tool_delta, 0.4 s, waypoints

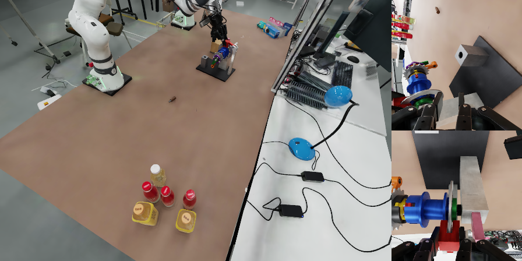R 231 543 1093, 53 78 -33, 51 1 86, 31. L 173 594 1222, -1 58 -81, -12 81 58, 27. Camera 767, 5 83 56, 100 -6 0

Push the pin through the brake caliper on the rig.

R505499502500501499470 L519522486502498486499
